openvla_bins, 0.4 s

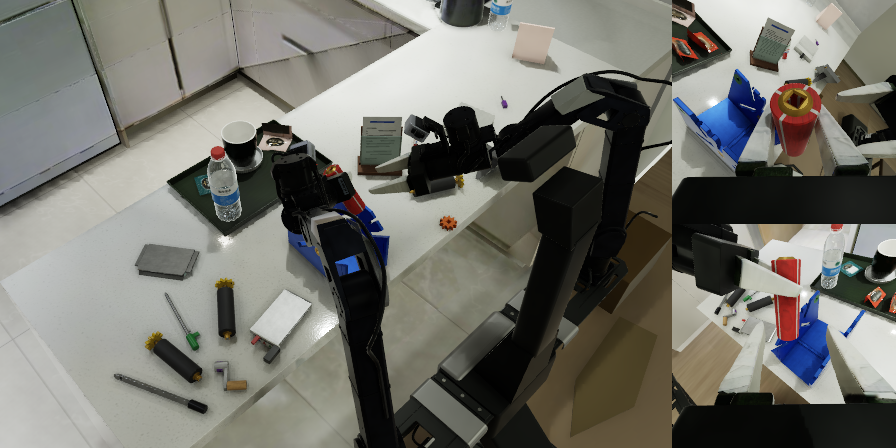R 82 -87 1222, -93 20 32, 13 -63 76, 60. L 4 -84 1226, 37 -40 84, 83 -26 -49, 36. Camera 1148, 0 -66 -75

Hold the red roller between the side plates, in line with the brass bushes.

125 132 127 128 128 128 154 128 128 128 128 128 128 58
